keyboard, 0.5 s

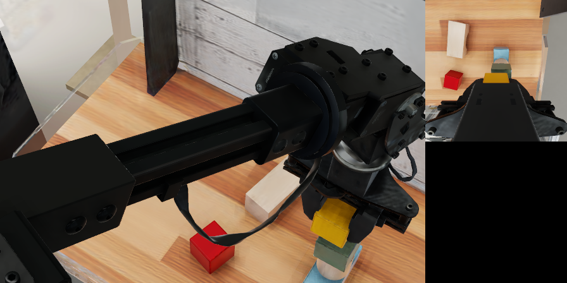R 98 489 258, -1 100 1, 84 1 -55, 29. Camera 609, 0 83 55, 100 0 0

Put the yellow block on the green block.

> f1 s1 x29
